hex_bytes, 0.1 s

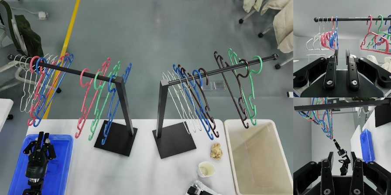R 159 880 71, -86 5 51, 0 100 -9, 39. L -429 822 276, 20 -42 89, 98 -1 -22, 21. Camera 1223, -1 88 48, 100 1 0

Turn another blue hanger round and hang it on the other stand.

8008008008008008008B98037D18088067F381AC0C
